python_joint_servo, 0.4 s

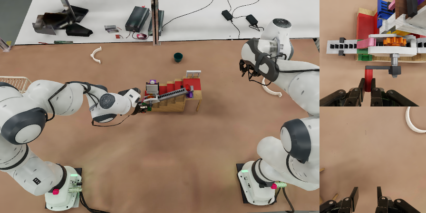R joints -44 -18 45 -132 15 118 17, 472 -482 286, 0 0 -100, -40 -92 0, 36. L joints -38 12 -8 -145 32 185 -80, 355 85 120, 28 -38 -88, 0 -92 39, 14. Camera -157 -10 1206, 44 0 -90, -2 -100 -1
right.servo_j([-0.759, -0.306, 0.787, -2.307, 0.262, 2.067, 0.295])
right.gripper.move(0.036)
left.servo_j([-0.666, 0.214, -0.143, -2.539, 0.553, 3.228, -1.388])
left.gripper.move(0.014)

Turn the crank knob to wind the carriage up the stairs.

left.servo_j([-0.323, 0.107, -0.560, -2.527, 0.271, 3.096, -1.173])
left.gripper.move(0.000)
